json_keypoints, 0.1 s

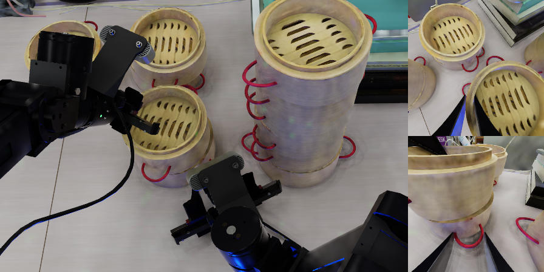R 337 70 24, 86 43 -29, 45 -89 1, 41. L 424 180 105, 55 -29 -78, -51 -86 -3, 14. Camera 1 0 725, 50 10 -86, 3 -100 -9
{"right": {"points": [234.3, 18.7, 58.9, 323.3, 97.0, 23.3, 350.7, 42.4, 23.9]}, "left": {"points": [358.1, 215.1, 198.3, 415.8, 165.2, 104.1, 432.9, 194.4, 105.2]}}

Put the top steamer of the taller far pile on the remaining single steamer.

{"right": {"points": [234.3, 18.7, 58.9, 325.3, 92.8, 23.3, 348.3, 47.3, 23.8]}, "left": {"points": [359.2, 213.1, 189.5, 419.9, 169.6, 95.1, 430.0, 186.8, 95.7]}}
